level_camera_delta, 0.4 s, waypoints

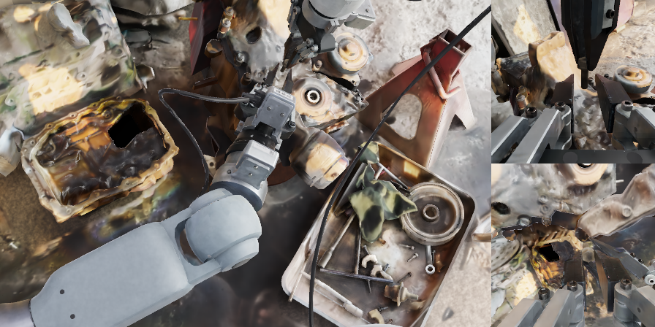R 67 683 475, -26 96 5, 32 14 -94, 13. L 59 702 470, 30 17 94, 90 27 -33, 19. Camera 1195, 0 92 40, 100 0 0

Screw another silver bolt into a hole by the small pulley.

R587539559512475498487 L433543440471492478501
